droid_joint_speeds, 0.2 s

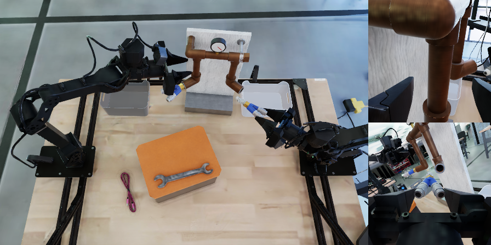R joints 10 30 7 23 45 -154, 91 -215 230, 61 79 -1, 71 -55 -44, 58. L joints 37 86 63 13 23 4, 224 34 319, 22 -96 -17, -97 -23 0, 48. Camera -316 40 1032, 43 0 -90, 0 -100 -1

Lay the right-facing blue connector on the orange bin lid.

[-0.44, 0.78, 0.10, 0.60, -0.98, 1.90, 0.78, 0.00, 0.00, 0.00, 0.00, 0.00, 0.00, 0.39]
